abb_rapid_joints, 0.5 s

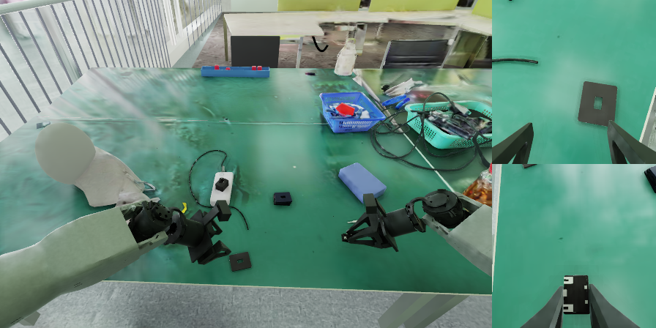R joints -18 -59 30 103 -27 -25 60, 524 -222 66, 12 74 -66, 98 -21 -6, 21. L joints 47 64 -68 -116 47 38 23, 507 120 71, 26 -61 -74, -93 -37 -2, 62. Torso joints -450. Base. Camera 155 61 624, 77 0 -64, -1 -100 0
T_ROB_R: MoveAbsJ [-18.4,-59.2,29.9,103.0,-26.6,-25.4,60.0], vmax, fine, tool0;
T_ROB_R: g_MoveTo 21.4;
T_ROB_L: MoveAbsJ [46.8,63.5,-67.5,-115.8,47.5,37.9,22.8], vmax, fine, tool0;
T_ROB_L: g_MoveTo 62.4;
Set_torso [-450.0];
Set_base [0.0,0.0,0.0];

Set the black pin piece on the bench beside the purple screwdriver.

T_ROB_R: MoveAbsJ [-13.8,-63.5,24.9,100.3,-29.7,-22.8,58.9], vmax, fine, tool0;
T_ROB_R: g_MoveTo 0.0;
T_ROB_L: MoveAbsJ [48.1,62.6,-71.0,-115.7,41.8,36.6,28.5], vmax, fine, tool0;
T_ROB_L: g_MoveTo 62.5;
